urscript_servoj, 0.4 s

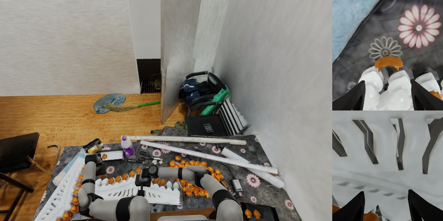R joints -46 -7 -81 -75 -44 -6 -76, 325 197 66, 0 1 -100, 8 100 1, 48. L joints -27 57 -17 -70 55 73 -8, 403 508 84, 8 3 -100, 20 -98 -1, 50. Camera -60 74 1213, 69 -3 -73, -4 -100 1
servoj([-0.8059, -0.1260, -1.4212, -1.3111, -0.7725, -0.1095, -1.3210]) # right
rq_move(120) # right
servoj([-0.4636, 0.9998, -0.2897, -1.2180, 0.9666, 1.2696, -0.1351]) # left
rq_move(113) # left

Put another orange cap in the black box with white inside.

servoj([-0.8059, -0.1239, -1.4205, -1.3047, -0.7682, -0.1184, -1.3262]) # right
servoj([-0.5255, 0.9549, -0.3184, -1.1158, 0.9778, 1.2557, -0.1359]) # left
rq_move(110) # left
